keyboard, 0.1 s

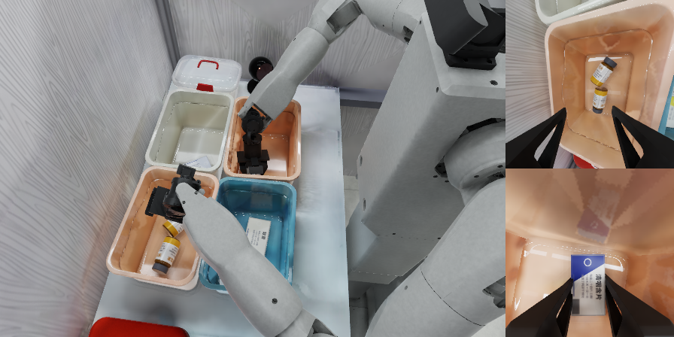R 3 1008 620, 3 90 -43, -99 -1 -10, 43. L -213 817 404, -34 90 28, 91 38 -14, 71. Camera 1030, 0 84 55, 100 0 0

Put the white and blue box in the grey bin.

R> r7 w2 x3
